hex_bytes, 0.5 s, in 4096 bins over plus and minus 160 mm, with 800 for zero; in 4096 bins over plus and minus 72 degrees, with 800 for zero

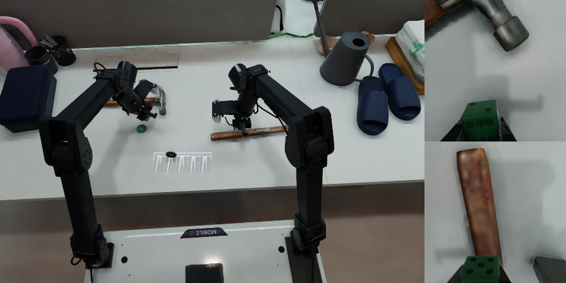R 74 771 497, -16 99 -2, 1 2 100, 25. L -265 785 555, 13 97 20, 84 0 -54, 27. Camera 842, -2 87 49, 100 2 0

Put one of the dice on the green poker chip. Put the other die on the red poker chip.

1A4894604770809B02DDF60F8576A08148047ABDDB
